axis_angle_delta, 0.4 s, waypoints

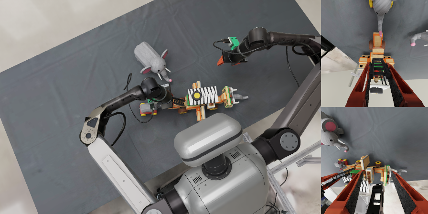R 366 -318 250, 12 22 -97, -40 -88 -25, 62. L 355 -39 177, -17 -35 -92, 92 -38 -2, 31. Camera 151 139 1281, 18 -10 -98, -49 -87 0

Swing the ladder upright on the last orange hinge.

right gripper: 6.2
left position: -0.1 -0.6 0.5; rotation: 0.78 -0.56 -0.28 2.0; gripper: 2.1
